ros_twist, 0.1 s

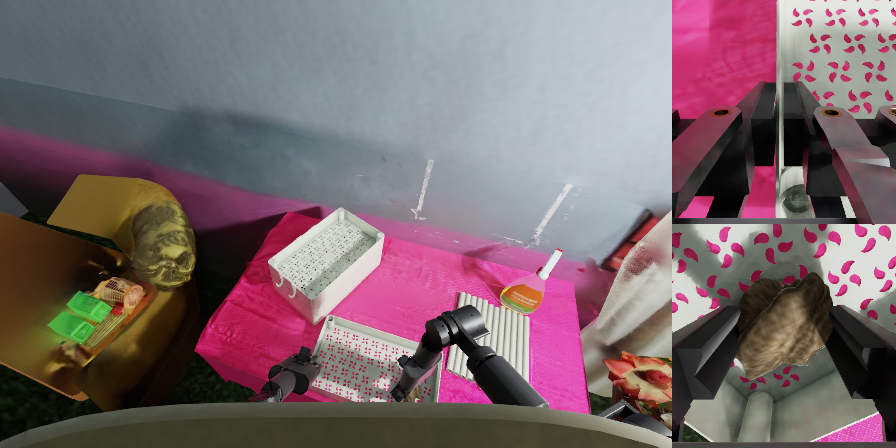R 402 -200 33, 0 0 -100, 58 -81 0, 51. L 479 72 41, 54 -19 -82, -33 -94 0, 4. Base. Camera 118 1 977, 70 0 -72, 0 -100 0

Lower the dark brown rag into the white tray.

right_twist: {linear: {x: 0.000, y: -0.002, z: -0.010}, angular: {x: 0.00, y: 0.00, z: 0.00}}
right_gripper: {position: 0.046}
left_twist: {linear: {x: 0.000, y: 0.000, z: 0.000}, angular: {x: 0.00, y: 0.00, z: 0.00}}
left_gripper: {position: 0.000}
cmd_vel: {linear: {x: 0.000, y: 0.000}, angular: {z: 0.00}}
